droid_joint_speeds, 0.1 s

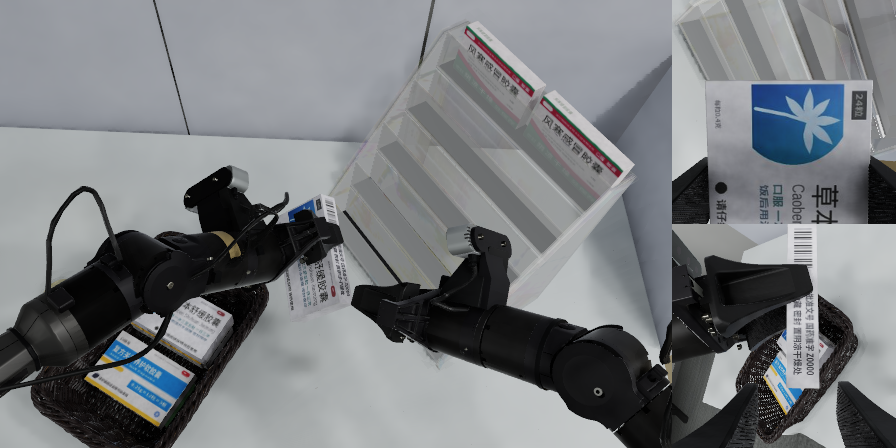R joints 35 59 -49 33 32 13, 227 -72 325, 47 71 -52, 24 -67 -70, 43. L joints -42 85 -65 -19 26 -37, 309 2 280, 47 -61 -64, 2 -72 70, 73. Camera -20 -7 897, 50 -3 -86, 1 -100 4

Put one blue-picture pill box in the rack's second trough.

[0.00, 0.01, 0.00, 0.01, -0.01, -0.01, 0.57, 0.00, -0.01, 0.01, 0.01, 0.00, 0.00, 0.31]
